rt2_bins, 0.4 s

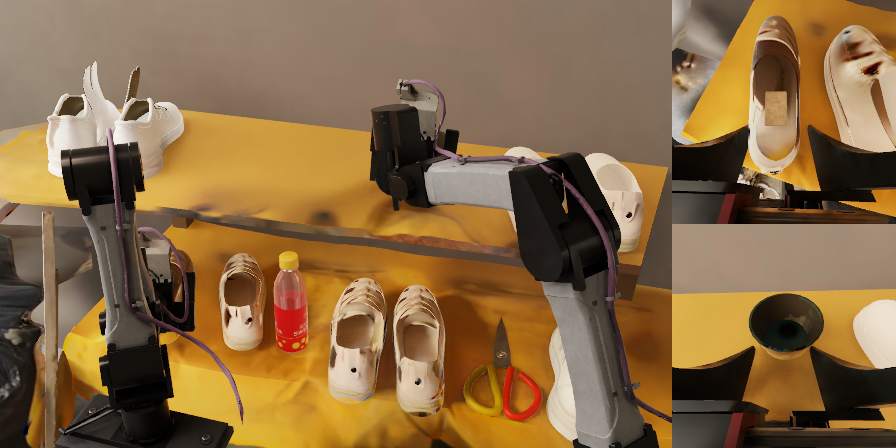R 481 27 285, 98 -3 -19, -4 -100 -1, 87. L 275 436 32, 85 23 -48, 27 -96 1, 87. Camera -592 -130 827, 82 23 -52, 27 -96 0

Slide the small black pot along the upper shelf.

0 137 128 127 128 128 128 0 128 128 128 128 128 128 0
